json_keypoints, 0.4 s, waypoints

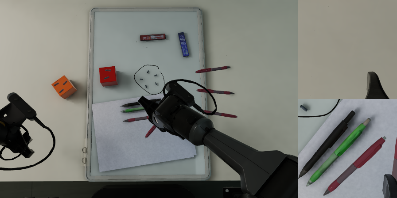R 252 -63 91, 1 5 -100, -68 -74 -5, 9. L 223 324 124, -1 -1 -100, -69 -73 1, 40. Camera 164 -17 865, 19 -2 -98, -4 -100 1
{"right": {"points": [250.7, -69.0, 211.3, 261.7, -52.1, 92.1, 242.4, -73.1, 90.8]}, "left": {"points": [223.6, 324.9, 243.8, 202.1, 302.1, 124.2, 243.4, 345.6, 123.5]}}

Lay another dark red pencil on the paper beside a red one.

{"right": {"points": [270.4, -14.6, 217.6, 274.9, -4.3, 97.7, 268.1, -23.1, 97.5]}, "left": {"points": [223.7, 324.9, 244.0, 202.5, 302.2, 124.3, 243.5, 345.5, 123.6]}}
